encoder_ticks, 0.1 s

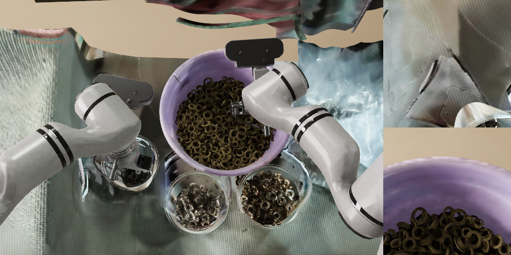R joints 65 117 -111 -28 -140 -59 207, 460 -121 58, 24 1 -97, 5 -100 1, 15. L joints -60 -103 134 59 117 76 -216, 345 120 82, 0 0 -100, -25 -97 0, 23. Camera 113 12 1063, 30 -1 -95, -4 -100 0
2791,3377,789,1730,452,1372,4406,15,1365,875,3573,2724,3378,2909,-413,23

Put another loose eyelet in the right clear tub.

2774,3363,786,1672,447,1339,4430,10,1361,891,3566,2752,3372,2928,-426,22
